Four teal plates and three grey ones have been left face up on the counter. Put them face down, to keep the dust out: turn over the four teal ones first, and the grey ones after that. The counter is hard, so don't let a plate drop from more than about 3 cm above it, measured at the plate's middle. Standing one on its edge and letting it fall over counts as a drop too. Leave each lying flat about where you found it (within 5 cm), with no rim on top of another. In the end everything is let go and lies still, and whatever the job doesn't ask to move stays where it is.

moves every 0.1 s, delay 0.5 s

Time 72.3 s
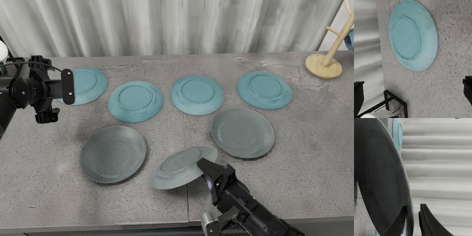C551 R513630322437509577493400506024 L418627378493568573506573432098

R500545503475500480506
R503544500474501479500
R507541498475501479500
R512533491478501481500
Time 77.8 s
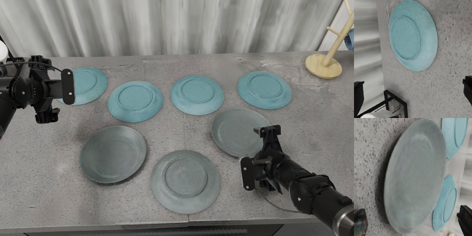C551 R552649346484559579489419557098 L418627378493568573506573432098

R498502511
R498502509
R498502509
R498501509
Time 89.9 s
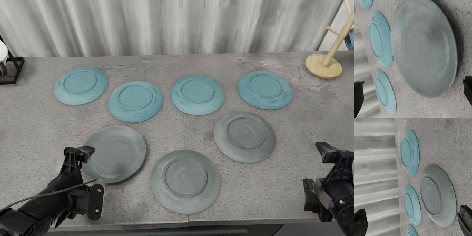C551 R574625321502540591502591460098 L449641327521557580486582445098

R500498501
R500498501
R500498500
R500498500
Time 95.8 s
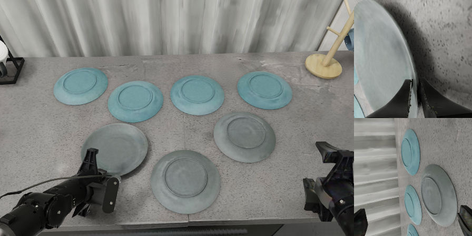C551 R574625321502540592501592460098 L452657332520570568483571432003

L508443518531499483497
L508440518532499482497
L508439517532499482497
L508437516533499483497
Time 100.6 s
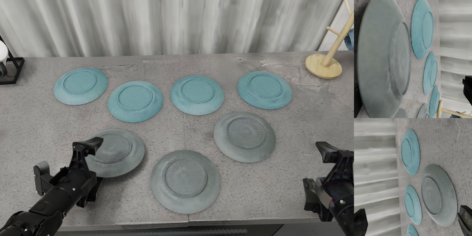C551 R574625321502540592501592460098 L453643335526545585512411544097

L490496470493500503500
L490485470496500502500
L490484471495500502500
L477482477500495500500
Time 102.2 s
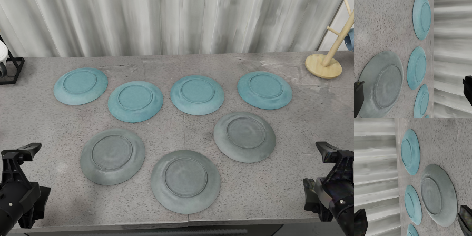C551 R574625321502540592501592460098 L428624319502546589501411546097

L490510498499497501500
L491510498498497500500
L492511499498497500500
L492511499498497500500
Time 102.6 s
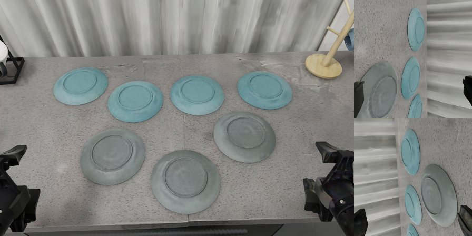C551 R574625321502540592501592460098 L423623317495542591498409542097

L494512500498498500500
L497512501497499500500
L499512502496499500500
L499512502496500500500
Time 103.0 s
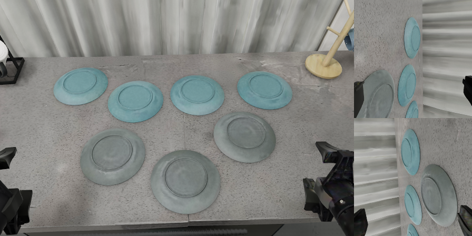C551 R574625321502540592501592460098 L419622316491539592497408539097

L499512502496500500500
L500512502496500501500
L500511502496500500500
L499507501
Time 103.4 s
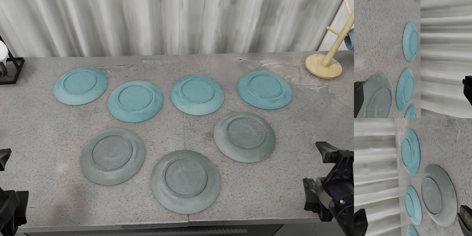C551 R574625321502540592501592460098 L418621315489537592496407537097

L500505501
L500505501
L500504501
L500503500
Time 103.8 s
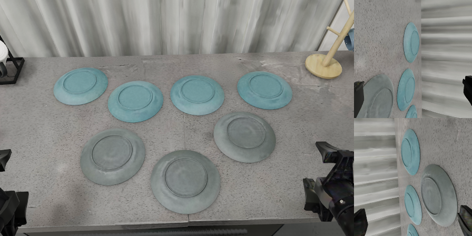C551 R574625321502540592501592460098 L418622315489537592497407537097

hold
hold
hold
hold
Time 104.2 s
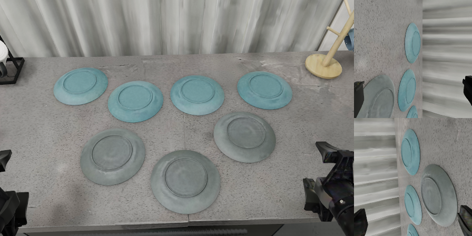C551 R574625321502540592501592460098 L418623315488538592496408538097

hold
hold
hold
hold
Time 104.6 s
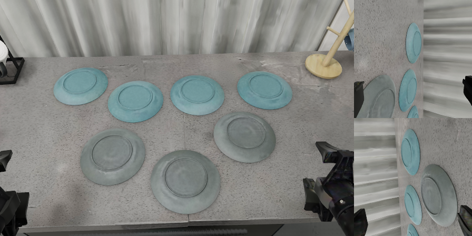C551 R574625321502540592501592460098 L417623315488539591496408539097

hold
hold
hold
hold
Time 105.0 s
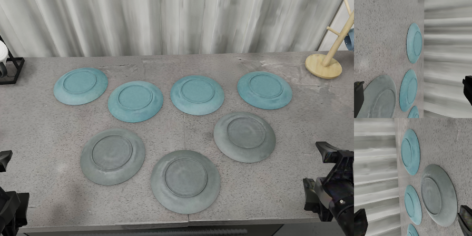C551 R574625321502540592501592460098 L417623315488539591496408539097

hold
hold
hold
hold
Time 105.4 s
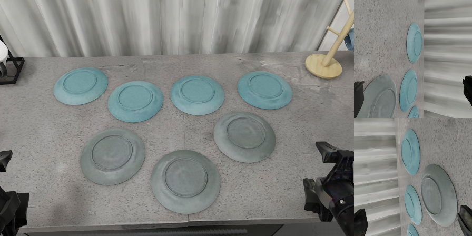C551 R574625321502540592501592460098 L417623315488539591496408539097

done
